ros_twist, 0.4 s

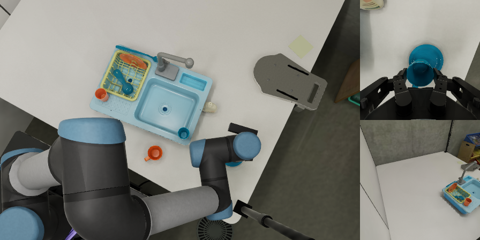R 463 -442 73, -1 0 -100, 16 -99 0, 52. Camera 308 -313 1191, 16 8 -98, 45 -90 0

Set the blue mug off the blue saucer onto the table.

twist: {linear: {x: -0.142, y: 0.149, z: -0.031}, angular: {x: 0.00, y: 0.00, z: 0.00}}
gripper: {position: 0.012}
